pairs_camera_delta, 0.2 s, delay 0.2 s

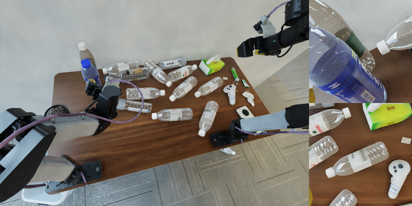R 399 -213 595, -24 0 97, 96 -15 24, 94. L -234 -86 637, -36 -69 62, 78 14 61, 83. Camera 687, 13 -47 -87

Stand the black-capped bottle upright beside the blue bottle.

R: position x=+0 y=+0 z=+0 grip=+1 | L: position x=+34 y=-18 z=+7 rotation rx=-13.9 ry=-8.2 rz=+18.7 grip=-13
